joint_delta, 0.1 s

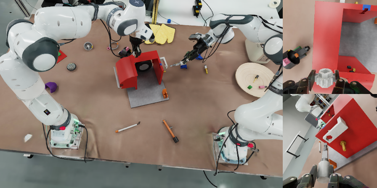R joints -18 38 34 -104 39 96 -85, 441 -205 179, -63 69 -36, 66 25 -71, 24. L joints -39 9 -7 -109 3 118 20, 423 117 252, -1 5 -100, -91 -40 -1, 39. Camera -283 28 1110, 44 3 -90, 9 -100 1

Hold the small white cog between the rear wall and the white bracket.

R505515500507508511502476 L480554483582502456479461
